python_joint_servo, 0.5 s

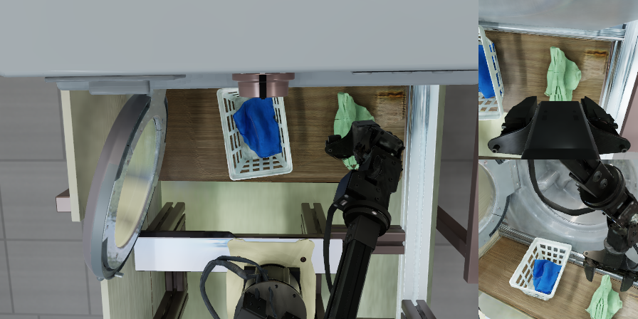R joints -27 11 37 3 40 -36, 237 -119 111, 2 -1 -100, 10 -99 1, 55. Camera 350 5 814, -20 6 -98, 0 -100 -6
arm.servo_j([-0.473, 0.200, 0.651, 0.058, 0.699, -0.626])
arm.gripper.move(0.055)

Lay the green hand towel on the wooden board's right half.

arm.servo_j([-0.469, 0.213, 0.633, 0.036, 0.749, -0.626])
arm.gripper.move(0.056)
